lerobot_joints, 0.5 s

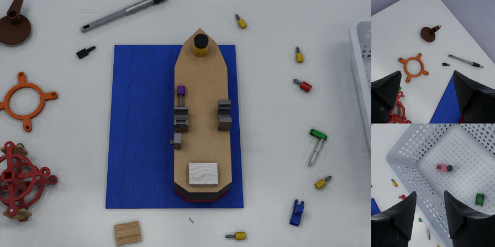R joints -12 63 46 -14 8 30, 337 -385 185, 80 -32 -51, -53 -76 -37, 42. L joints -7 44 45 -24 -29 -42, 284 333 251, 86 38 -34, 51 -71 49, 74. Camera 4 4 860, 37 0 -93, 2 -100 1
{"right_j1.pos": -12.5, "right_j2.pos": 62.9, "right_j3.pos": 46.5, "right_j4.pos": -14.3, "right_j5.pos": 7.8, "right_j6.pos": 30.0, "right_grip.pos": 50, "left_j1.pos": -7.0, "left_j2.pos": 43.6, "left_j3.pos": 45.2, "left_j4.pos": -24.1, "left_j5.pos": -29.3, "left_j6.pos": -42.5, "left_grip.pos": 88}

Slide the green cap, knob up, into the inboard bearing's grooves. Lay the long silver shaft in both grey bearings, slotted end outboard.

{"right_j1.pos": -15.9, "right_j2.pos": 70.1, "right_j3.pos": 51.9, "right_j4.pos": -27.8, "right_j5.pos": 10.5, "right_j6.pos": 26.8, "right_grip.pos": 39, "left_j1.pos": -6.4, "left_j2.pos": 61.4, "left_j3.pos": 62.5, "left_j4.pos": -25.7, "left_j5.pos": -16.2, "left_j6.pos": -27.7, "left_grip.pos": 41}
